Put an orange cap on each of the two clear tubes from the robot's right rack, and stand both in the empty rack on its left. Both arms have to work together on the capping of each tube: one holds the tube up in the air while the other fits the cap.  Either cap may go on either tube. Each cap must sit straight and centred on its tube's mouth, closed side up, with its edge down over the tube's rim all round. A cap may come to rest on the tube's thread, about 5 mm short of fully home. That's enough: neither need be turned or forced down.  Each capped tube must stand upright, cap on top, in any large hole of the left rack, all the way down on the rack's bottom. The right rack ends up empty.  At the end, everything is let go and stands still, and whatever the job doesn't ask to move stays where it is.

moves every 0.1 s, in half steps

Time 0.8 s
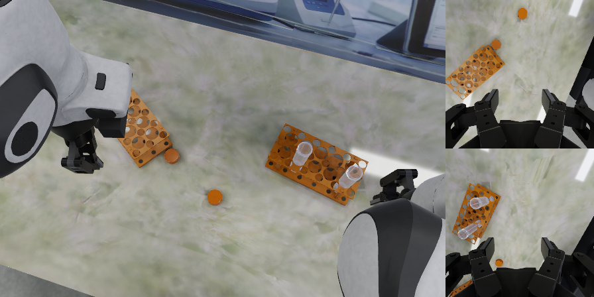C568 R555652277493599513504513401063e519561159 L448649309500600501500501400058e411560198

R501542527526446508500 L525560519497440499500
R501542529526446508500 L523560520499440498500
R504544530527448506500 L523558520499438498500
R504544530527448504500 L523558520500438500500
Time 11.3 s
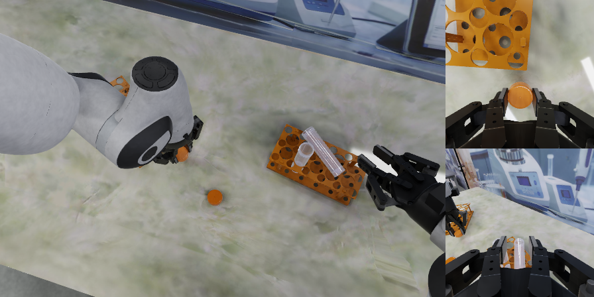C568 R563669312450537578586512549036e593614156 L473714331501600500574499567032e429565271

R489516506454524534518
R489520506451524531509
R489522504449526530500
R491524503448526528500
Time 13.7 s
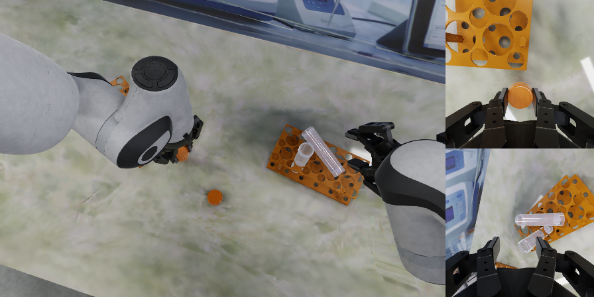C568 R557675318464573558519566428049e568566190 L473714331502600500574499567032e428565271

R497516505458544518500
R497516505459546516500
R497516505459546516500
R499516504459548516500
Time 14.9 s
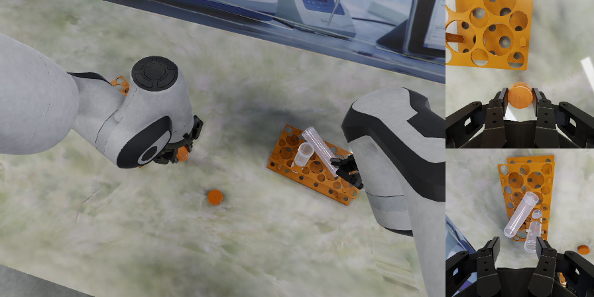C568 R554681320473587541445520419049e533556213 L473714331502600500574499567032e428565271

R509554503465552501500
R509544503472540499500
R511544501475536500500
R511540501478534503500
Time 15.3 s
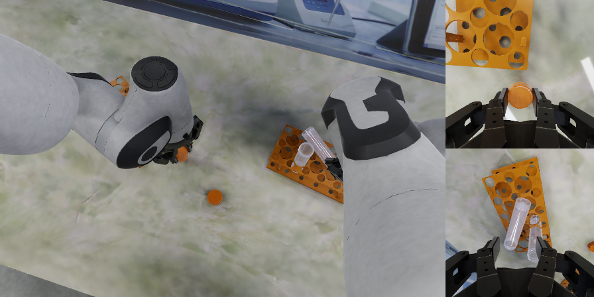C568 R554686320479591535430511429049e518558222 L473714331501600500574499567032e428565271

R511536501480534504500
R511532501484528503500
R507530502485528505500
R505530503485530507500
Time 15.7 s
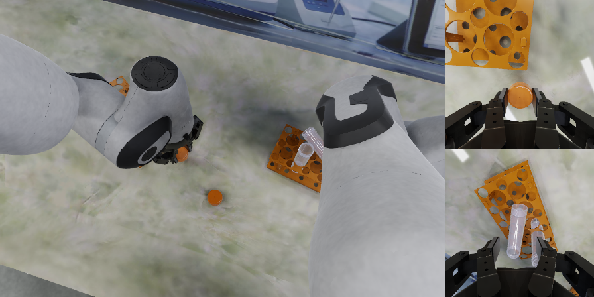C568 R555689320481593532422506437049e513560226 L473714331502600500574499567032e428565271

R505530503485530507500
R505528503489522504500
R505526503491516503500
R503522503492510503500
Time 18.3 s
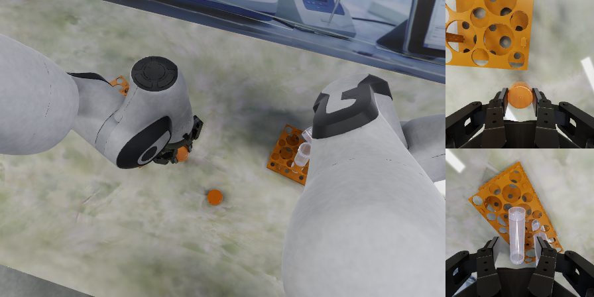C568 R555692320481593531415501447049e510562229 L473714331501600500574499567032e428565271

R502512499496504499500
R503508501
R501504502
hold
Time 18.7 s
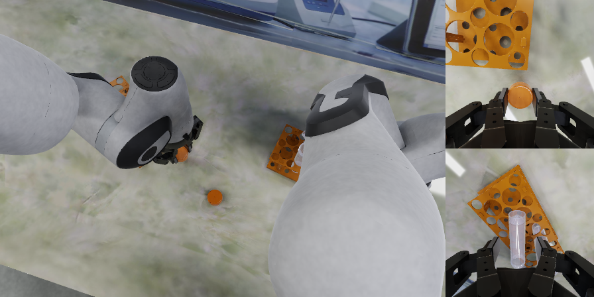C568 R556693320482594529415500448049e508563231 L473714331501600500574499567032e428565271

hold
hold
hold
hold
hold
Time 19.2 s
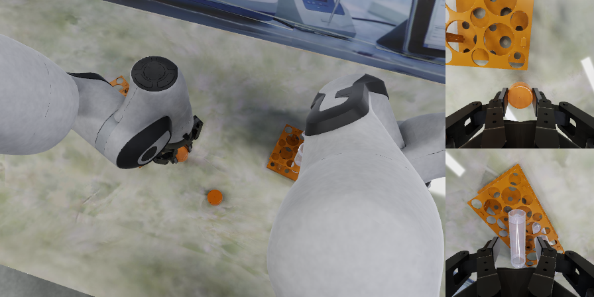C568 R556693320482594529414500448049e508563231 L473714331501600500574499567032e428565271

hold
hold
R500496500501488497491
R500490500502478493491
R502476499502462487494
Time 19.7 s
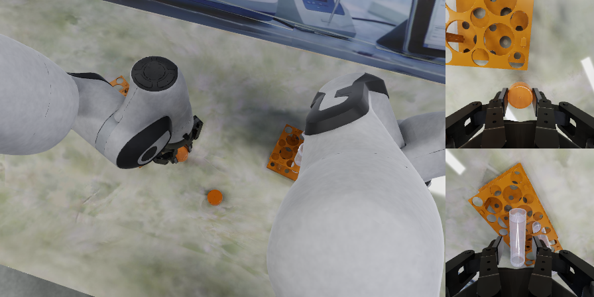C568 R556693321482594529417501444040e508563231 L473714331501600500574499567032e428565271

R501464497500452481500
R499452496500446481500
R492442496500444481500
R487444498499442484500
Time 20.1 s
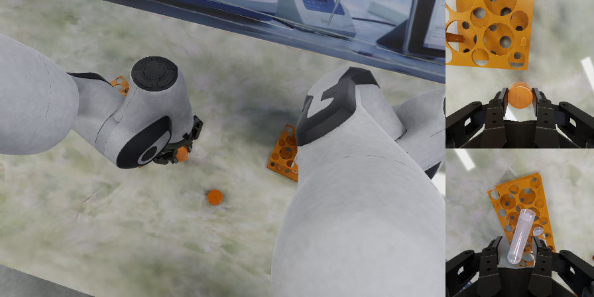C568 R558687321488597523433509426040e509562228 L473714331501600500574499567032e428565271

R483450499499440485500
R480464502498440488500
R480474504496438489500
R481486506494438487500
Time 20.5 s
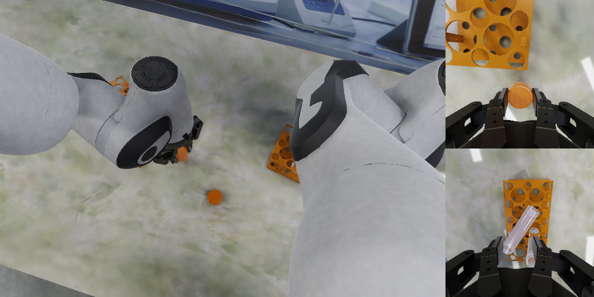C568 R556682323491598518457512411040e510560225 L473714331501600500574499567032e428565271

R482492510494438487500
R482496514494438487500
R489498516491438486500
R493500517491438484500
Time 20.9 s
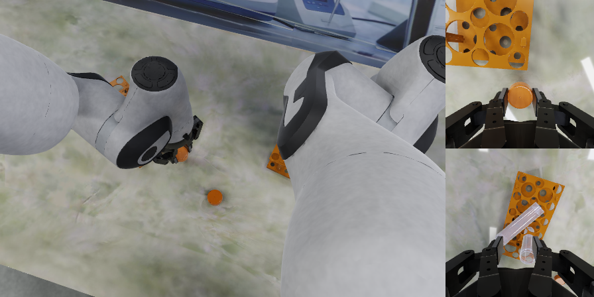C568 R552681325492599512484511402040e510561226 L473714331501600500574499567032e428565271

R497500518491440484500
R497500518489438485500
R500500519489438485500
R501500521487438485500
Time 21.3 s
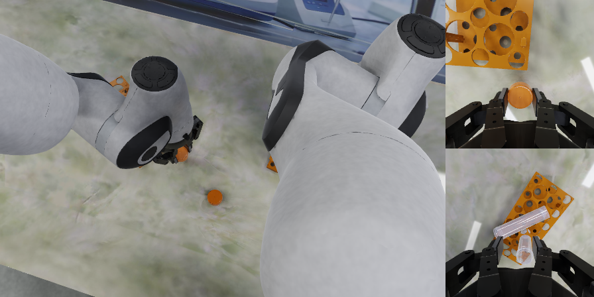C568 R550681327495600506510507401040e509562229 L473714331501600500574499567032e428565271

R501500521487438487500
R501498523487438487500
R501498523488438489500
R500496525488438489500
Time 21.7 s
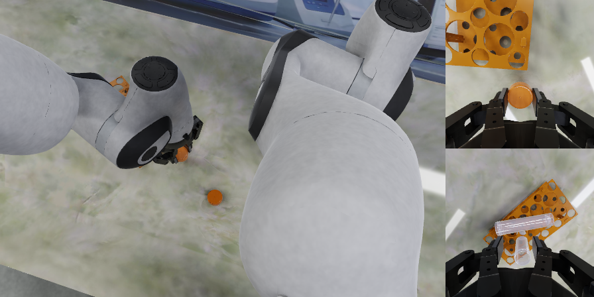C568 R549682330499600498541499409041e507565234 L473714331501600500574499567032e428565271

R500494525486438490500
R501494527487438492500
R501492527485438492500
R503492528485436492500
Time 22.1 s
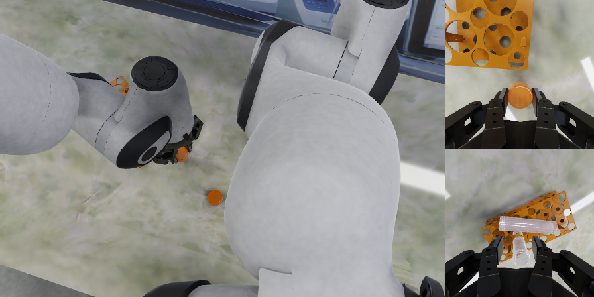C568 R547683332502600492562493422041e506567237 L473714331501600500574499567032e428565271

R503492528485436494500
R502492531485438494500
R502490531484438497500
R502490531484438497500
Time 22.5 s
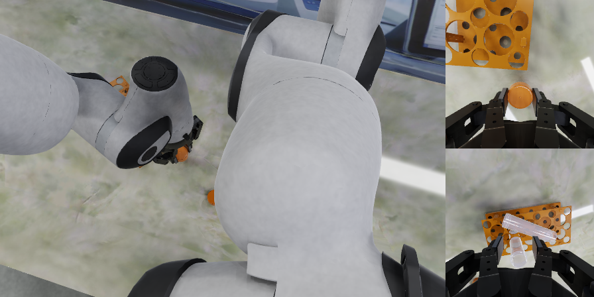C568 R545683335507599485583486446041e506571242 L473714331501600500574499567032e428565271

R502488533482438497500
R504488532483438499500
R504488532483438499500
R507492527484438501500
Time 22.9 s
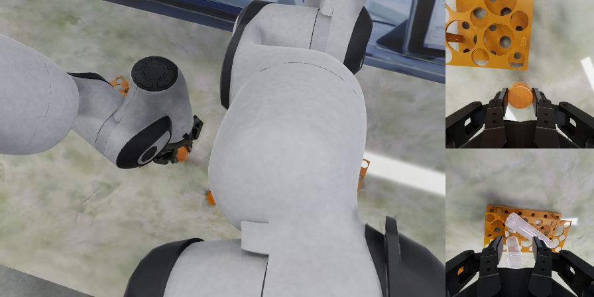C568 R544684338511597478595484473041e506574246 L473714331501600500574499567032e428565271

R508494523482438502500
R511502515482440502500
R513510513480440502500
R515516508480440504500
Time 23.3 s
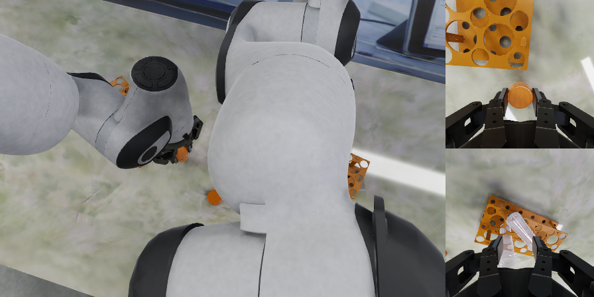C568 R544686338514595471599485502041e506577250 L473714331501600500574499567032e428565271

R515520506481440506500
R516520505481442506500
R515516506483446506500
R513508508487454504500
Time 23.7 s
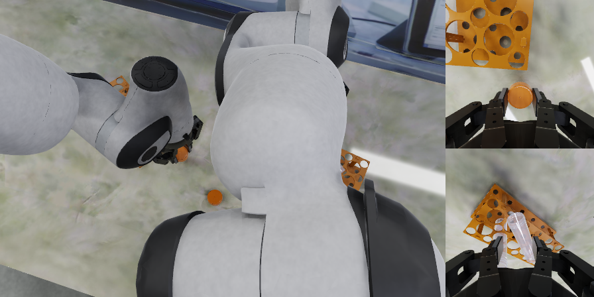C568 R545692336518592466596491525041e507580253 L473714331501600500574499567032e428565271

R512502511489460506500
R510498511492462507500
R511496513492464507500
R511494513494466506500
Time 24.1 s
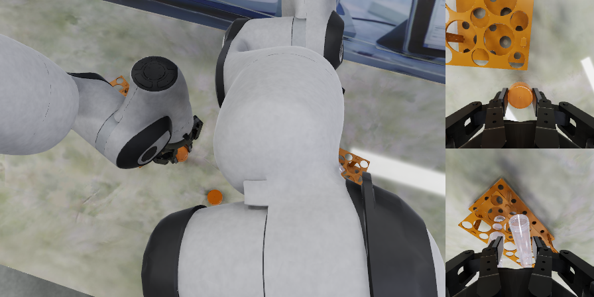C568 R545696335519591463591498542041e507582255 L473714331501600500574499567032e428565271

R511494513495472504500
R511494513497476503500
R509490514500482500500
R508486516502486499500
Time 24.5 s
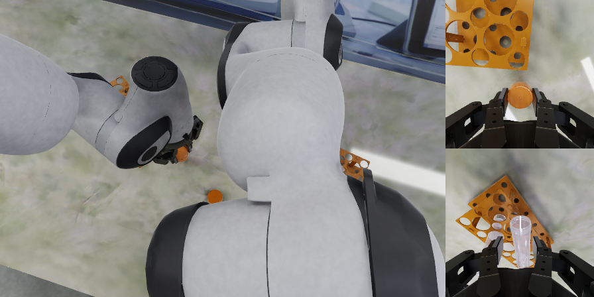C568 R545697334520590462588501548041e508583256 L473714331501600500574499567032e428565271

R508482516502488499500
R508480518504490499500
R508480518504490499500
R508480518503490497500
R508480516503490497500
R506480517503490497500
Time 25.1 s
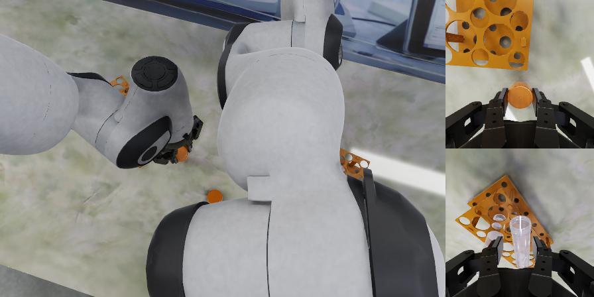C568 R545697334520590462587502549041e508583256 L473714331501600500574499567032e428565271

R506480517504490499500
R506480517504492499500
R508480516504492499500
R508480516504492499500
R506480517504492499500
R506480517504490499500
R506480517504490499500
R506480517504490499500
R506480517504492499500
R506480517504492499500
R505482515504492499500
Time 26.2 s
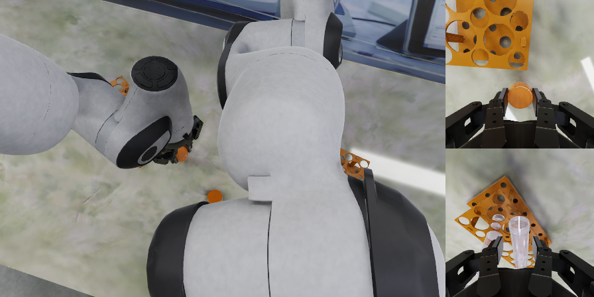C568 R546697335520590462587501550041e508583256 L473714331501600500574499567032e428565271

R504484513504494499500
R504486511502494499500
R504486511502494499500
R503486509502494499500
R505486509502494499500
R505486509502494499500
R506494506504494499500
R508502504504494499500
R511512501503494497500
R512518498503494497500
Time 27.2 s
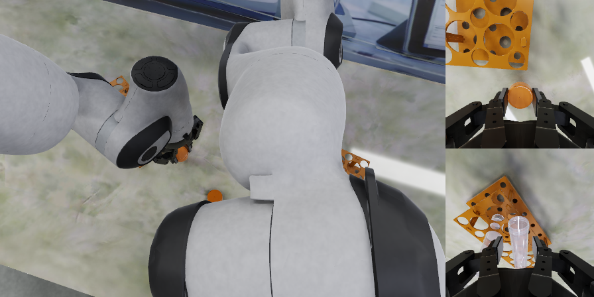C568 R546698335521590462586502550041e508584256 L473714331501600500574499567032e428565271

R512520498504494499500
R511520501506494498500
R509516503506494498500
R509514503506492498500
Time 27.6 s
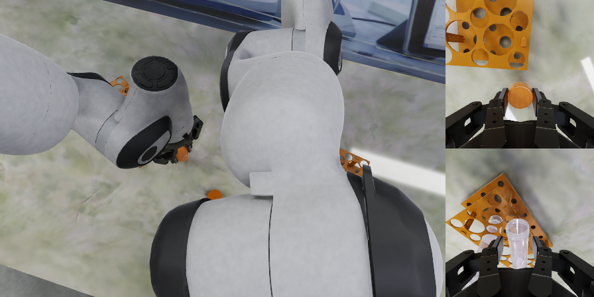C568 R547701333521590461586502550041e508585257 L473714331501600500574499567032e428565271

R508508504506492498500
R508506504506492500500
R508504506506494500500
R506502506506494500500
